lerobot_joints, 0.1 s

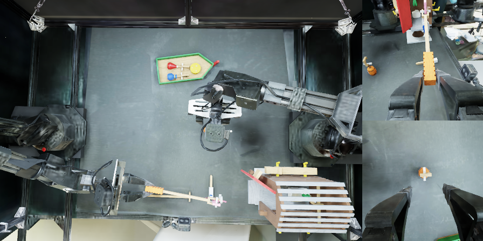R joints -19 14 9 25 75 -113, 39 -78 125, -42 3 -91, 6 100 0, 43. L joints -42 -7 59 -48 -48 28, -163 104 178, -14 -97 -22, -99 14 1, 16. Camera -6 -1 870, 7 2 -100, 2 -100 -2
{"right_j1.pos": -18.9, "right_j2.pos": 13.6, "right_j3.pos": 8.9, "right_j4.pos": 25.5, "right_j5.pos": 75.1, "right_j6.pos": -112.6, "right_grip.pos": 70, "left_j1.pos": -42.1, "left_j2.pos": -6.5, "left_j3.pos": 58.9, "left_j4.pos": -48.4, "left_j5.pos": -48.5, "left_j6.pos": 28.0, "left_grip.pos": 26}

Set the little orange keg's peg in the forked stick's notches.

{"right_j1.pos": -17.9, "right_j2.pos": 14.3, "right_j3.pos": 11.2, "right_j4.pos": 25.9, "right_j5.pos": 71.6, "right_j6.pos": -113.4, "right_grip.pos": 72, "left_j1.pos": -42.1, "left_j2.pos": -6.5, "left_j3.pos": 58.9, "left_j4.pos": -48.4, "left_j5.pos": -48.5, "left_j6.pos": 28.0, "left_grip.pos": 0}
